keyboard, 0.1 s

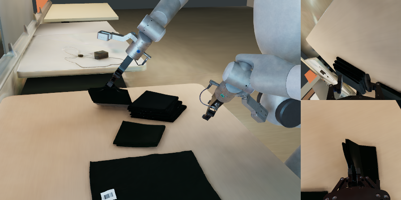R -147 413 1166, -60 80 8, 12 -1 99, 9. L 198 458 1023, -17 68 71, -41 61 -68, 50. Camera 545, 0 38 92, 100 0 0

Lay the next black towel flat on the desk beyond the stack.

R> a14 f4 s2 q1 x9
